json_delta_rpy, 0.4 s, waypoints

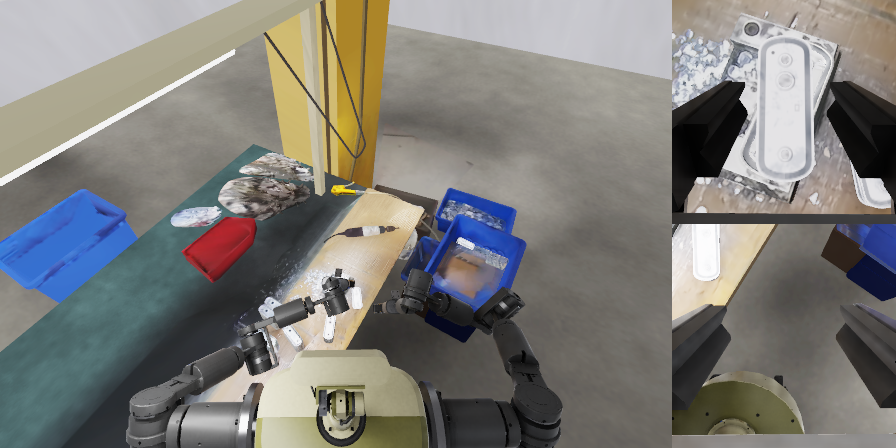R 414 -186 154, 41 1 -91, 2 -100 -1, 65. L 576 -2 65, 51 -9 -85, -16 -99 1, 50. Camera -120 3 1274, 64 0 -77, -1 -100 -1

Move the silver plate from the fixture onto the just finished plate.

{"right": {"position": {"x": 0.1, "y": 0.1, "z": 0.2}, "rotation": {"roll": 0.0, "pitch": 0.0, "yaw": 0.1}, "grip": 0.85}, "left": {"position": {"x": -3.0, "y": -0.4, "z": -2.5}, "rotation": {"roll": 0.0, "pitch": 0.0, "yaw": 0.1}}}
